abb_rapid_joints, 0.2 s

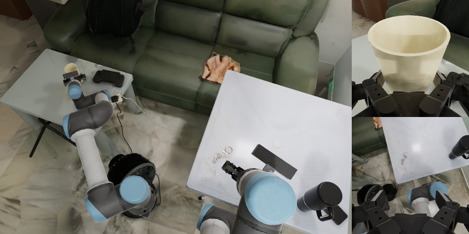R joints -181 -132 63 -43 -90 17, 44 -117 945, 37 0 -93, -27 -96 -11, 85. L joints -136 -2 44 -192 -93 2, 617 1018 161, 65 56 -52, 65 -76 -1, 79. Camera -197 -6 1645, 45 16 -88, 34 -94 0
T_ROB_R: MoveAbsJ [-180.5,-132.0,63.1,-43.0,-89.9,16.6], vmax, fine, tool0;
T_ROB_R: g_MoveTo 84.9;
T_ROB_L: MoveAbsJ [-136.0,-1.6,44.2,-191.5,-92.7,1.9], vmax, fine, tool0;
T_ROB_L: g_MoveTo 79.4;

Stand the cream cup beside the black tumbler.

T_ROB_L: MoveAbsJ [-136.0,-1.3,44.0,-191.5,-92.6,1.8], vmax, fine, tool0;
T_ROB_L: g_MoveTo 48.6;
